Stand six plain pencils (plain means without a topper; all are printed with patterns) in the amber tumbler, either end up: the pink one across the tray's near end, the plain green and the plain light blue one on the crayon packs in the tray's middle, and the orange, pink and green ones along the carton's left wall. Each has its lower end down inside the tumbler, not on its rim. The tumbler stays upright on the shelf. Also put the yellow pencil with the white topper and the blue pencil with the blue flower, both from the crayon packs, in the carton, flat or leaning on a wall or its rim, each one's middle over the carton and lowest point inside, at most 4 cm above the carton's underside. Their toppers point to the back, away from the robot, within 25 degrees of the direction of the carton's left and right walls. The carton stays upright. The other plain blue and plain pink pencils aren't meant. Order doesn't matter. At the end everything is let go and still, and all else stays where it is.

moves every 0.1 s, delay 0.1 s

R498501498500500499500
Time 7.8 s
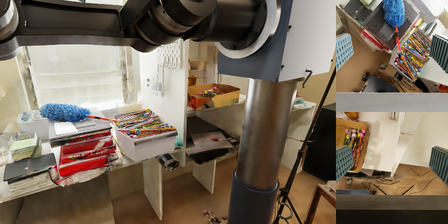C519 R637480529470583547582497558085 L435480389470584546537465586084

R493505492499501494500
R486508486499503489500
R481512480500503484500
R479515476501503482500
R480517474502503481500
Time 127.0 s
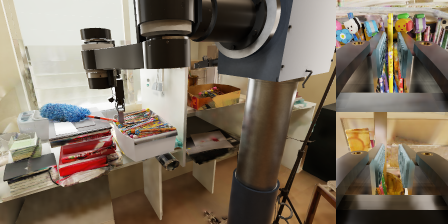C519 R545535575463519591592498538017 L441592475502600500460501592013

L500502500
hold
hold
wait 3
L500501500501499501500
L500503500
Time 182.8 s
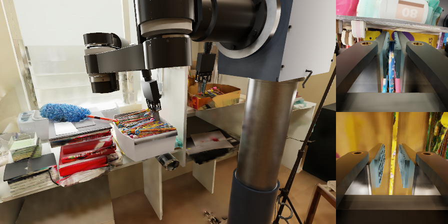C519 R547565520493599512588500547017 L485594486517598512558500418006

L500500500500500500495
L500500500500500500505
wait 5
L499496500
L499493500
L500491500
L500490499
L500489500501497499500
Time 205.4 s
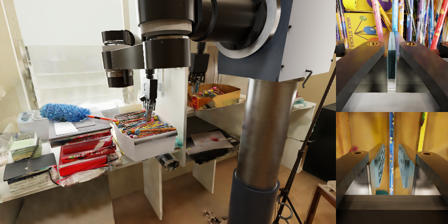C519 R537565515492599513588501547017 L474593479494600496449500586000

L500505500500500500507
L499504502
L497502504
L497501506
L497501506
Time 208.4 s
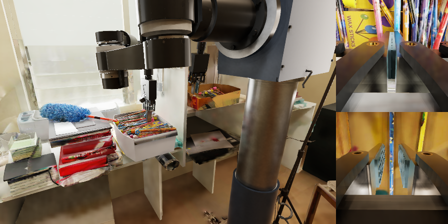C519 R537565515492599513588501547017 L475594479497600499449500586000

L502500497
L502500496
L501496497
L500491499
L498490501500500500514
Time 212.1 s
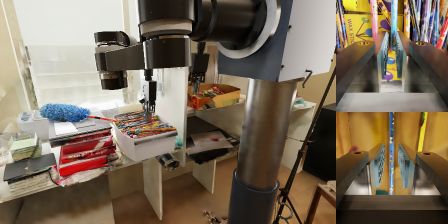C519 R537565515492599513588501547017 L474595479496600499448499585002

hold
hold
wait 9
L501500498
L502499496499501499500
L502499495
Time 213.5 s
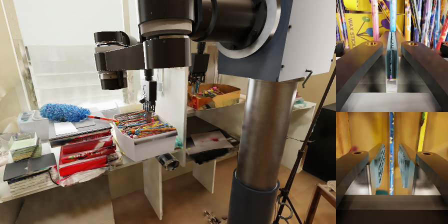C519 R537565515492599513588501547017 L475595478496600498449499586000

L503500496
L501498498
L500495499
L500494500
L500495500
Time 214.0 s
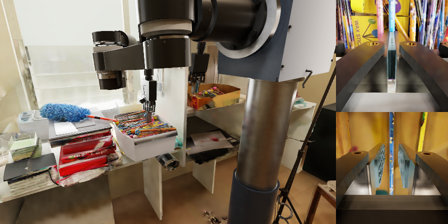C519 R537565515492599513588501547017 L475594477497600498449500586000

L499494501500500500514
L498492501500500500514
L499492501501500500513
L499492502501500500505
L499495501
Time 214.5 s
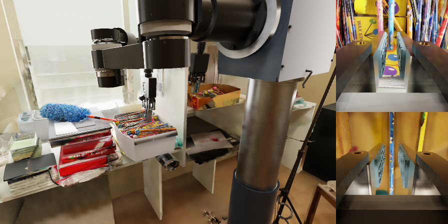C519 R537565515492599513588501547017 L475590477497600499449499586012

hold
hold
hold
L501502500499501501500
L502504500499501502500
L503505499499501502500
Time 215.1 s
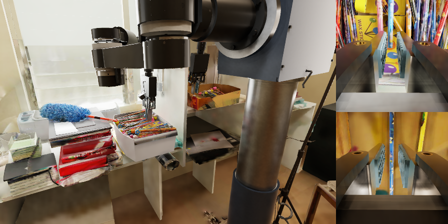C519 R537565515492599513588501547017 L476590477496600498450500586012

L502505499499501502500
L502503500499501502500
L501503500
L500503500
L500504500
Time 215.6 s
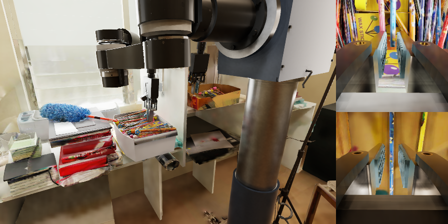C519 R537565515492599513588501547017 L476592477494600497451500587012

L500503500
L500503500
L500502500
L500502500
L500503500
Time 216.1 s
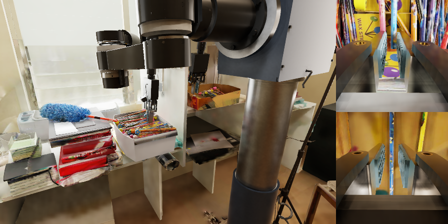C519 R537565515492599513588501547017 L476593477494600496451500587012

L500503500
L500502500
L500502500
L500502500
L500502500
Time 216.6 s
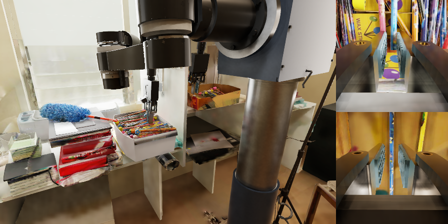C519 R537565515492599513588501547017 L476595476494600496451500587012

L500502500
L500503500
L500502500
L500501500500500500495
L500501500500500500495
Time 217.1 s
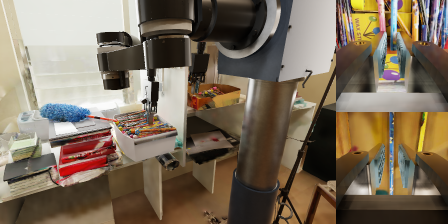C519 R537565515492599513588501547017 L476595476494600496451500587011

L500500501500500500495
L500500501500500500495
L500501500500500500495
L500500500500501500495
L500500500500501500506
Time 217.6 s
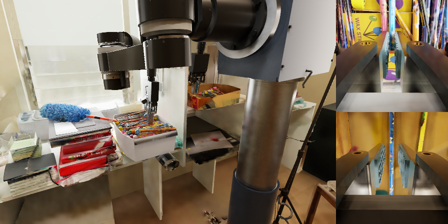C519 R537565515492599513588501547017 L476595477494600496450500587006

hold
hold
hold
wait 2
L502495502501499498500
L504490503503499497500
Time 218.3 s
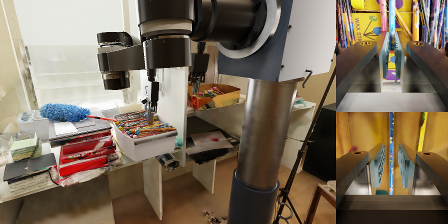C519 R537565515492599513588501547017 L476595477494600496451500587006

L503488502503500497500
L502488501
L501487502501500498500
L503487502
L502487502501500499500
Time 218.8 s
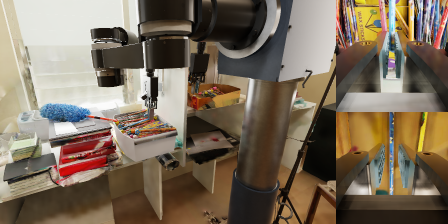C519 R537565515492599513588501547017 L477589478498600500450499587006

L503488502501500498500
L502488502
L502487501
L503487502501500499500
L503487502
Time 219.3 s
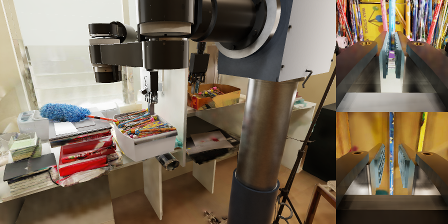C519 R537565515492599513588501547017 L479582479501600501451499587006

L502487501
L502487501500500499500
L503487502
L503488502501500499500
L502493501
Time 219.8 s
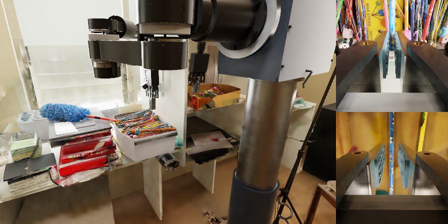C519 R537565515492599513588501547017 L481576480502600502451499587006

L499498500
hold
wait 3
L501499498499497498500
L503496491496491495500
L506492482493483491500
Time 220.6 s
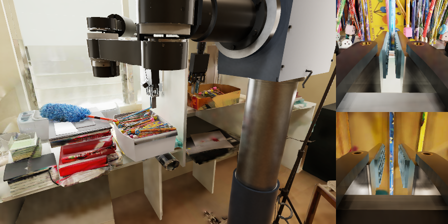C519 R537565515492599513588501547017 L481574478506600500446503584006

L509486476489476487500
L511478473486471484500
L513471473485469483500
L513465475484470482500
L511460478483473482500
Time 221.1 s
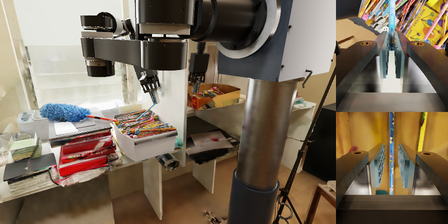C519 R537565515492599513588501547017 L488562464538592487418540540006

L509459482484476484500
L506462486487480486500
L504469490490486489500
L501481495494492494500
L501493498498497498500
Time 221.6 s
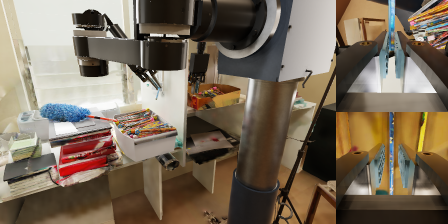C519 R537565515492599513588501547017 L491545458562577484422563502006

hold
hold
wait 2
R499499498
R496494493501500503500
R494488484503501506500
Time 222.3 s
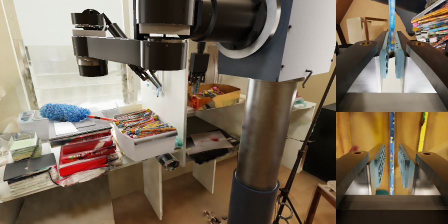C519 R537564514491599514588501547017 L491545457562577484422563501006

R493483476504501508500
R493481469505501510500
R496480463504501512500
R501480458503500512500
R505482455503500512500
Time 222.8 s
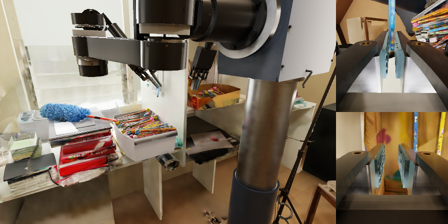C519 R534554495473594520588515545017 L491545457562577484422563501006

R509486454502500512500
R512490457501499510500
R513494463500499508500
R512497471499499506500
R508498484500499504500
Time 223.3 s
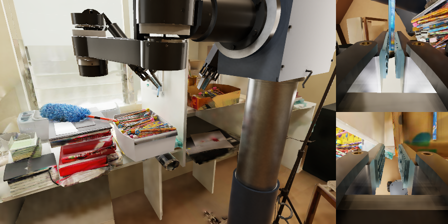C519 R540550474458588521584530545017 L491545457562577484422563501006

R503499495
hold
hold
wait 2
R494500498499501502500
R477499493495503507500
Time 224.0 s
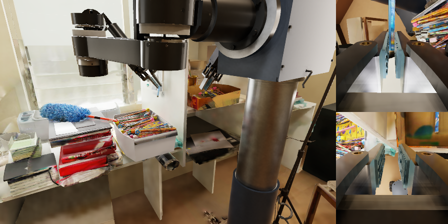C519 R540550473456587521583531545017 L491545457562577484422563501006

R458497486491506514500
R444494479487508519500
R438490471484507521500
R439487466481506521500
R445484463481504520500
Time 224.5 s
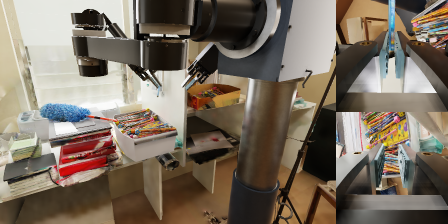C519 R515546463433573510573564524017 L491545457562577484422563501006

R456484464482502517500
R468486469485500513500
R482491481491500507500
R494497492497500502500
R499500498
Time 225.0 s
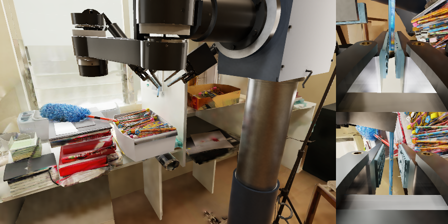C519 R497539448418556495556583503017 L491545457562577484422563501006

hold
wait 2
R496502500
R492505499
R490507499
R490507499
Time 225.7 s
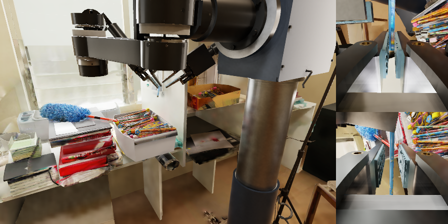C519 R495540449418556495556583502017 L491545457562577484422563501006

R490507498
R490507498
R491507498499500500500
R491507499
R494504499499500500495
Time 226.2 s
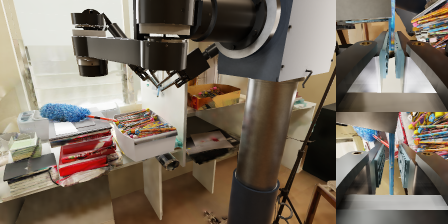C519 R490544448418556495556583501017 L491545457562577484422563501006

R498501499500500500495
R500500500500500500495
R500500500500500500495
R500500500500500500495
R500500500500500500495
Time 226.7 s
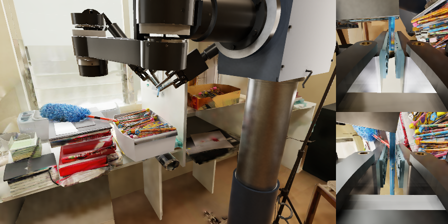C519 R489545448418556495556583501008 L491545457562577484422563501006

R500500500500500500495
R500500499500500500495
R500500500500500500495
R500500500500500500507
R500500500
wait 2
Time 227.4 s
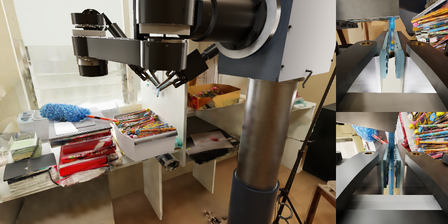C519 R489545448418556495556583502006 L491545457562577484422563501006

L500500500500500500514
L500500500500500500507
L500500500500500500505
hold
hold
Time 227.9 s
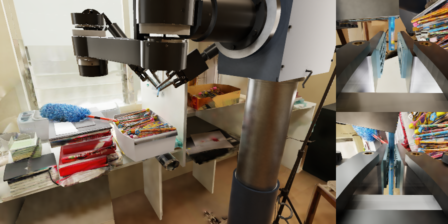C519 R489545448418556495556583502006 L491545457562577484422563501013

hold
L496496501
L493492502
L495494501
L496495501
L495493502
L495493502
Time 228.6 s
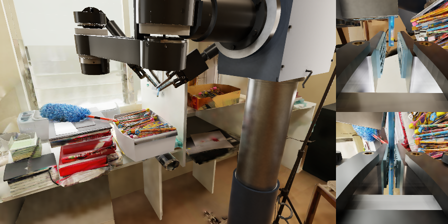C519 R489545448418556495556583502006 L488541458562577485423563501013

R502495500 L495493498
R505490500 L494492494
R505487501 L492492493
R505487501 L492492493
R505487501 L492491493
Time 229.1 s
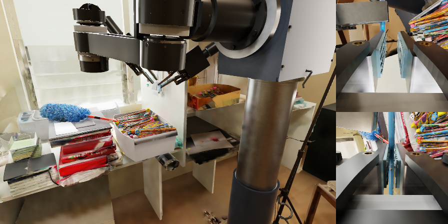C519 R491540448417556495556583502006 L485537456562577484422563501013

R505488501 L492491493
R503493501 L496495496
R501498500
hold
hold
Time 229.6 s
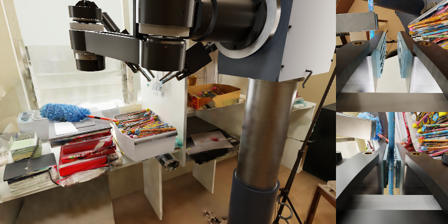C519 R492537448417556495556583501006 L483535454562577484422563501013

hold
R502500502
R506499505501500498500
R512497510502501495500
R518495513503502493500
R524493514503502491500
R530491513503501490500
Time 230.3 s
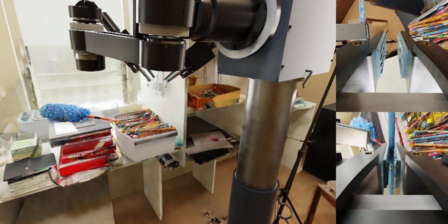C519 R500536453424564498564576503006 L483535454562577484422563501013

R534488510503500489500
R538486505502500489500
R540485500501499489500
R541484496501497489500
R540483492501497490500
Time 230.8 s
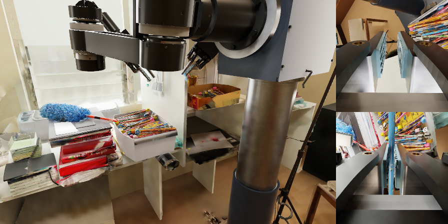C519 R520529454439579499579561508006 L483535454562577484422563501013

R536484490500497492500
R531486489500497493500
R523489491500497495500
R514494494500498497500
R505498498
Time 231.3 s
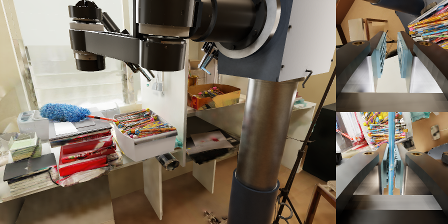C519 R534523449448585497585552512006 L483535454562577484422563501013

hold
hold
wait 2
R500501503
R499504513504499500500
R498508526509499499500
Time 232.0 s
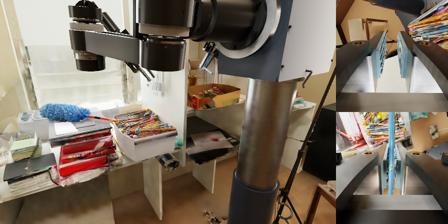C519 R534524451448586498585551514006 L483535454562577484422563501013

R497512538513498498500
R497514548517498498500
R498514557520498497500
R499512563521498496500
R500509567522499495500
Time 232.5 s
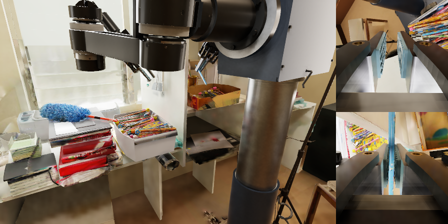C519 R533530478452584524586540532006 L483535454562577484422563501013

R501505569524500494500
R502501569524500493500
R504497566523500493500
R506493561521502494500
R507491555520502494500
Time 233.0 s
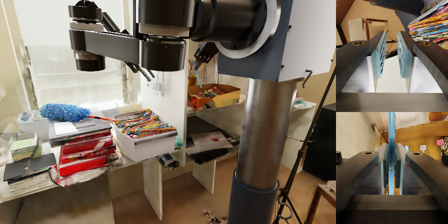C519 R535530511461573556589515543006 L483535454562577484422563501013

R507489548518502494500
R508489539515503495500
R507490530513503495500
R505492522509502496500
R503495512505501498500
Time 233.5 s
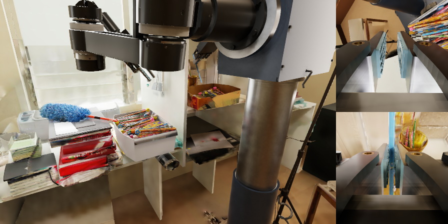C519 R538524533471556577591492540006 L483535454562577484422563501013

R501498505
hold
hold
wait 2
R499499505501500502500
R495495521503500505500
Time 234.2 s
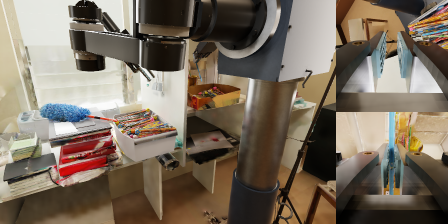C519 R539523535471554579592491539006 L483535454562577484422563501013

R493491542506501508500
R494488558509501510500
R498487566511501510500
R505487569513501509500
R511488564513501507500
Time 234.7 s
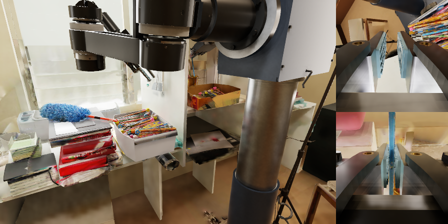C519 R536517561465537586593499538006 L483535454562577484422563501013

R514491554512500504500
R513494540511500502500
R510497524507500501500
R505500509
hold
